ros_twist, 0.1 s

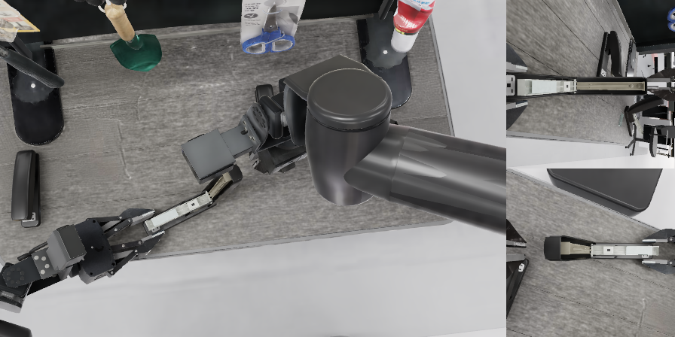R 463 -50 122, -6 18 -98, 94 33 0, 9. L 395 135 19, 30 -85 -43, -94 -33 -1, 29. Camera 291 -15 942, 19 -2 -98, -13 -99 0

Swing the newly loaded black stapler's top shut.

right_twist: {linear: {x: -0.028, y: 0.052, z: -0.007}, angular: {x: -0.03, y: 0.03, z: -0.03}}
right_gripper: {position: 0.008}
left_twist: {linear: {x: 0.000, y: 0.000, z: 0.000}, angular: {x: 0.00, y: 0.00, z: 0.00}}
left_gripper: {position: 0.000}
